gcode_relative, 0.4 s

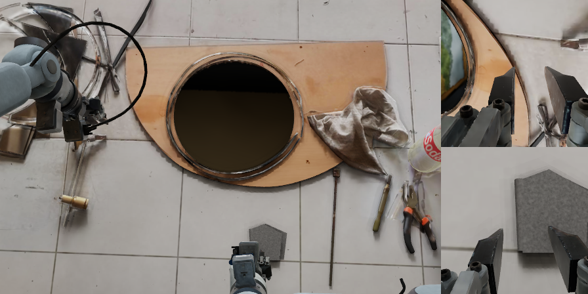R 241 -70 50, 48 -6 -87, 13 -98 14, 39. L 499 306 186, 3 -22 -98, -13 97 -22, 24. Camera 135 -1 1331, 27 2 -96, 8 -100 0

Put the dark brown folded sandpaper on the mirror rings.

T1 G91 G1 X3.7 Y0.5 Z-4.7 A0.0 B0.0 C0.0 S39.7
T2 G91 G1 X-0.2 Y-0.3 Z0.0 A0.0 B0.0 C0.0 S25.0
